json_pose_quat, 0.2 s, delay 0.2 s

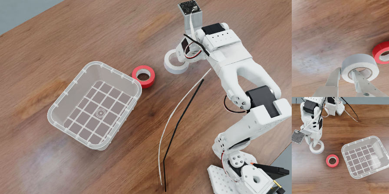R 222 -96 74, 35 -14 -93, 37 93 0, 13. Camera 24 199 542, 35 -29 -89, -65 -76 0
{"arm": {"position": [0.222, -0.096, 0.074], "rotation": [0.186, 0.186, 0.964, -0.036], "gripper": 0.013}}

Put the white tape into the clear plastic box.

{"arm": {"position": [0.230, -0.075, 0.085], "rotation": [0.181, 0.151, 0.971, -0.028], "gripper": 0.000}}
